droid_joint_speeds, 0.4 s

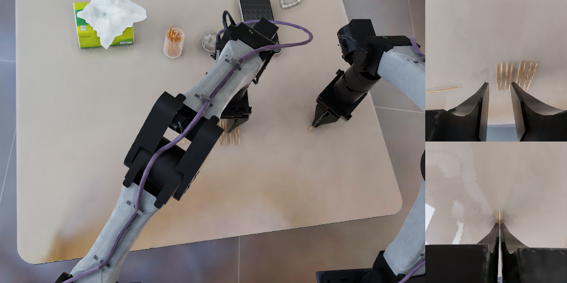R joints 5 121 88 -58 0 51, 364 -223 13, -2 0 -100, -72 -70 1, 1. L joints -36 139 121 -72 0 -35, 346 5 22, -1 0 -100, -1 -100 0, 28. Camera 0 203 859, 34 -19 -92, -7 -98 18

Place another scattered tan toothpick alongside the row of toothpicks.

[0.07, -0.07, 0.27, -0.33, 0.01, -0.15, 1.00, 0.00, -0.04, 0.26, -0.28, 0.00, 0.42, 0.68]
